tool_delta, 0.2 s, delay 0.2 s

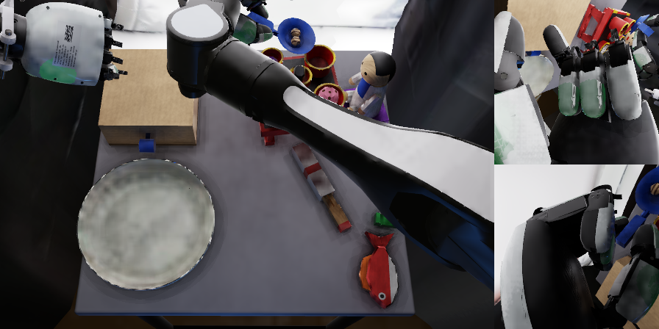R 23 542 464, -8 99 14, -2 14 -99, 12, tips 37 89 71, 38 52 77, 11 74 12, 24 73 -4, 37 72 -19. L -223 573 412, 0 100 -8, 100 0 0, 26, tips 50 -100 60, 49 -49 63, 29 -76 1, 46 -71 -7, 57 -73 -27. Camera 702, 0 91 41, 100 0 0

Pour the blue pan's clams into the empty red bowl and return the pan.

R509502491510484499488t500500500i500500500m500500500 L500500500500500500506t500501500i500500500
